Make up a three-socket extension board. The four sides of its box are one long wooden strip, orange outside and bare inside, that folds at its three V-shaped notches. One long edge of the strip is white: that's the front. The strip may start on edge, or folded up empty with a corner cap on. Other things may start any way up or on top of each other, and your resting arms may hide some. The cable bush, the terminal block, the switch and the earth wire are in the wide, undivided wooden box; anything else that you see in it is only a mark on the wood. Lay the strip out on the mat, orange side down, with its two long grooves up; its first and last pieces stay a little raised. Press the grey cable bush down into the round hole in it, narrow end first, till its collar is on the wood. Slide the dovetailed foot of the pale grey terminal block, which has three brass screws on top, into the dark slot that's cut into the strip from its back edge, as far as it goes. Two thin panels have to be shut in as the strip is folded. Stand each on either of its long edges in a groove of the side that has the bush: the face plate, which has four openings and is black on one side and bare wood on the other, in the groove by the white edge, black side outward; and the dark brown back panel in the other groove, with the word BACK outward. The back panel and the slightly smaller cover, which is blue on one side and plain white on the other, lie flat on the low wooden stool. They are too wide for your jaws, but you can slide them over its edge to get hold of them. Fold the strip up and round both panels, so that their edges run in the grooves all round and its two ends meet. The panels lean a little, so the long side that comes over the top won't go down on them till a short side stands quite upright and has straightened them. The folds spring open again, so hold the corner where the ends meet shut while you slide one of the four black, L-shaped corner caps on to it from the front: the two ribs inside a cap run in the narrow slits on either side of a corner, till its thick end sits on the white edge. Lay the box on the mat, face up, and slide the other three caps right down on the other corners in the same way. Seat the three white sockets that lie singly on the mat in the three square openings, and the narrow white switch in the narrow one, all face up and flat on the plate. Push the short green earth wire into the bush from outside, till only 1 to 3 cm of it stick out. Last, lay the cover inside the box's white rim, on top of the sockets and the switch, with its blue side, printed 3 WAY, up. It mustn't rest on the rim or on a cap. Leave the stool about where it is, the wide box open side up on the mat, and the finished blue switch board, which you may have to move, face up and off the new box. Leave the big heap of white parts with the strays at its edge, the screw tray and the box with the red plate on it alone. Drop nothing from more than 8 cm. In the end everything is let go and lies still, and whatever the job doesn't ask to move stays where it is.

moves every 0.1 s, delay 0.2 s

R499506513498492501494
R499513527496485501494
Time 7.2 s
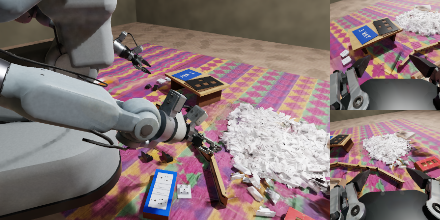C531 R536612386567559546557500418102e416523320 L483614545580560507506503400101e347529508

R501515532495482501489
R500516532495482501492
R501515532495482501489
R500516532496482501492
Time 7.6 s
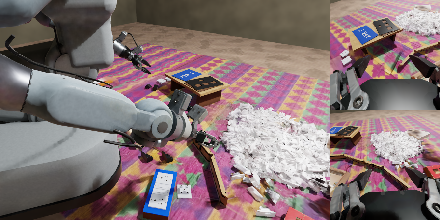C531 R535617397555563555572497431093e425526317 L483614545580560507506503400101e347529508

R501515532496482501489
R500516531495482502493
R501515532495482501489
R502515531495482501492
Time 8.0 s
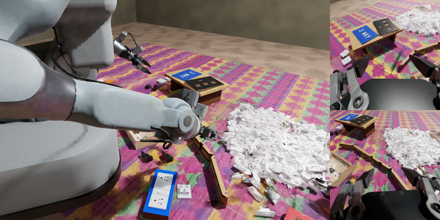C531 R535624412535568564590495456079e443532316 L483614545580560507506503400101e347529508

R501516531495482501489
R503515531495483501492
R502515532496483501489
R502515532496482501492
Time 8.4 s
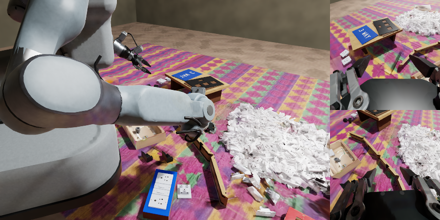C531 R534631425516574565598495482067e459539321 L483614545580560507506503400101e347529508

R502516531495482501489
R502515531495483501493
R502515532496483501489
R502515530496483501492
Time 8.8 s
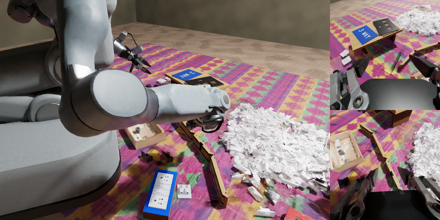C531 R534637438498578562600496508054e474547331 L483614545580560507506503400101e347529508

R503509518497490501495
R503508514497492500493
R500511514497491500493
R500509518498492501495
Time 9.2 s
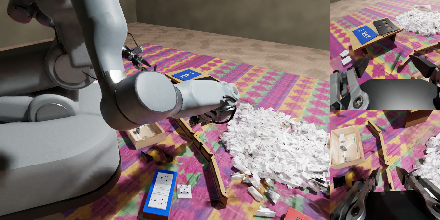C531 R534641446487581558597498525047e485552341 L483614545580560507506503400101e347529508

R501508512498493501500
R502505506499496500500
R501505505
R500507504499499500500
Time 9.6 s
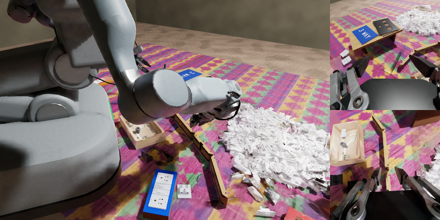C531 R534644452480582554593499535041e491554349 L483614545580560507506503400101e347529508

R499506505
R500505504
R500506504
R500506505500499500500
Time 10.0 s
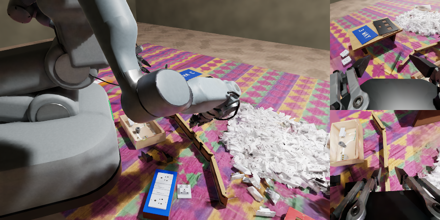C531 R533647454479582553593500537041e492555352 L483614545580560507506503400101e347529508

R501504504
R502502501
hold
hold
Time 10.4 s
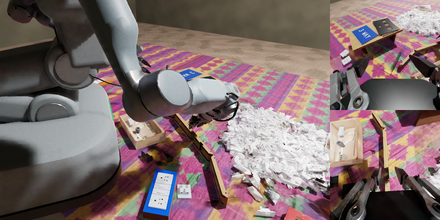C531 R533649456479582553593500537041e492556353 L483614545580560507506503400101e347529508

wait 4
R495507503
R491514507
R491512505
R493512504
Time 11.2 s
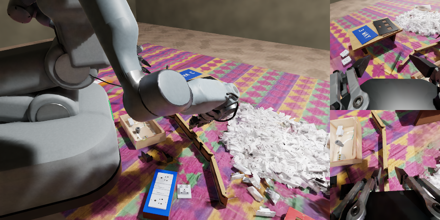C531 R532651457479582553593499538041e492556355 L483614545580560507506503400101e347529508

R497512505
R496512507
R498508503
R499506502
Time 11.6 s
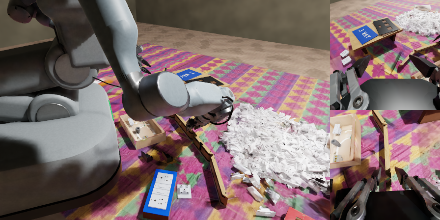C531 R530655459478582553593500538041e491558357 L483614545580560507506503400101e347529508

R500506503
R499506504
R499506504
R499506504
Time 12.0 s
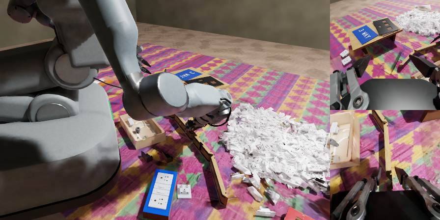C531 R529658461478582553593500538041e491559359 L483614545580560507506503400101e347529508

R499505504
R500503501500500500460
R501501500500500499460
R501500500500500499472
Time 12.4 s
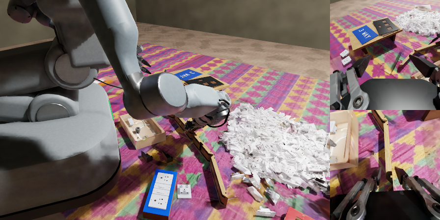C531 R529660462478582553593500538035e491559361 L483614545580560507506503400101e347529508

R500500500500500500486
R500500499500500500486
R500500499500500500486
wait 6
R497497501498500505490
R494495501495501510490
R495495504494502514490
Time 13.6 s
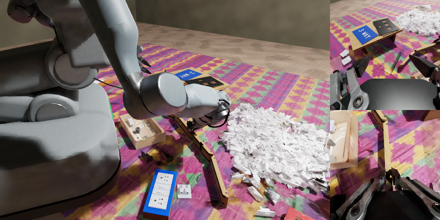C531 R528660461476582552592503538015e492559363 L483614545580560507506503400101e347529508

R494497505495502516490
R495499504494502516490
R495501502493502516490
R496502503495502513490
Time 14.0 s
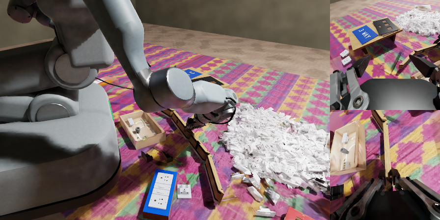C531 R524659462459579545590527535015e497559371 L483614545580560507506503400101e347529508

R497505502495502511490
R500504500497501506507e514492515
R505501502e511493504
R507501500500500498514
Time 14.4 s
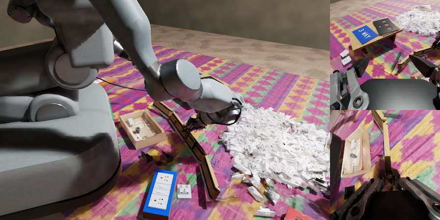C531 R522659463449575542586542531015e502558380 L483614545580560507506503400101e347529508

R507501502500500498507
R509502503501500496509
R513503505502500495500
R513503505502500495506e507495500
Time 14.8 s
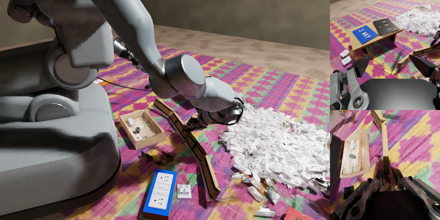C531 R525660464450576542586540531024e505556381 L483614545580560507506503400101e347529508

R511503504501500496500e508494500
R509504501500499496500
R507505501501500497500
R506504502501500497500
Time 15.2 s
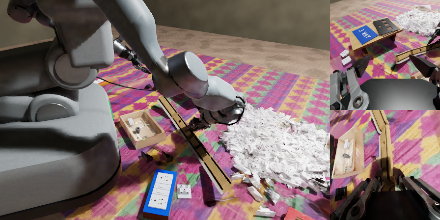C531 R529661466455578544589533532029e506555382 L483614545580560507506503400101e347529508

R506505502500500497500
R505505502501500497504
R504505502
R504488497500500499508
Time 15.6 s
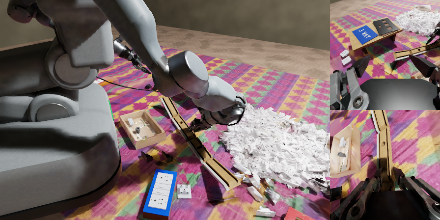C531 R532663466458579545590529533032e506554381 L483614545580560507506503400101e347529508

R507472494500500499507
R508463494501500499509
R506462496501500500507
R501477499e506492485
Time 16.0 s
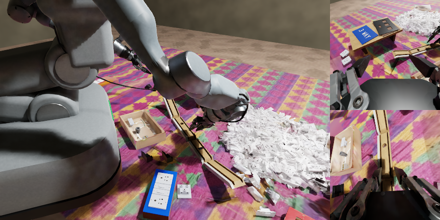C531 R534656464459580545590528532040e507553376 L483614545580560507506503400101e347529508

R500492502e505495495
hold
hold
R502499502
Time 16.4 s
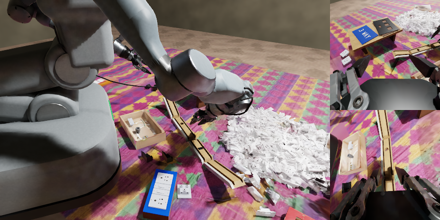C531 R534649463459579545590529532045e508551370 L483614545580560507506503400101e347529508

R502499502
hold
hold
hold
hold
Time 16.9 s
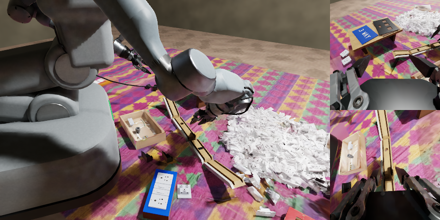C531 R535649463459579545590528532045e508551369 L483614545580560507506503400101e347529508

R495497500501499499500
R490493499
R475494498503497498500
R466496498505496498500
R459499498505496498500
R460499499505497497500
